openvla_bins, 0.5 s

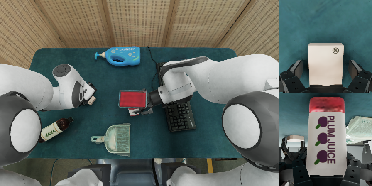R -27 70 796, -88 37 31, 25 90 -36, 51. L -308 31 895, 0 37 93, -53 79 -32, 75. Camera 861, 0 -37 -93

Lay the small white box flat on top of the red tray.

128 128 128 128 128 128 35 128 128 126 128 128 128 217
